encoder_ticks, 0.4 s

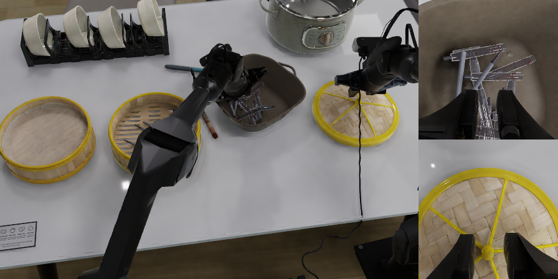R joints -11 106 -70 0 27 5, 431 -354 74, 44 -6 -90, -15 -99 -1, 24. L joints -38 150 -139 2 58 -53, 489 -65 60, 38 -28 -88, 13 -93 35, 16. Camera -298 165 966, 59 -12 -80, -18 -98 1
1924,3259,1251,2048,2354,2102,24,1617,3751,471,2073,2703,1450,16

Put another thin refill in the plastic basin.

1924,3259,1251,2048,2354,2102,24,1629,3661,491,2074,2761,1386,29
